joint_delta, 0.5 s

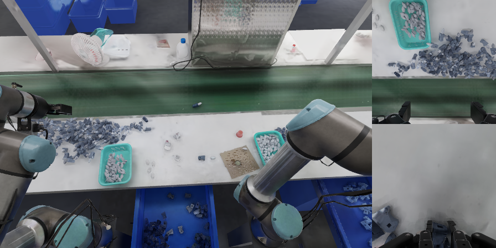R joints 41 -74 123 -139 -90 -162, 410 -660 17, 0 0 -100, -92 -38 0, 25. L joints 72 -125 111 -104 -82 -15, 381 440 428, 48 -1 -88, 2 100 -1, 87. Camera -93 -2 1047, 54 -4 -84, -5 -100 1

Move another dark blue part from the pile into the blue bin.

R500450475575500500475 L500500500500500500501
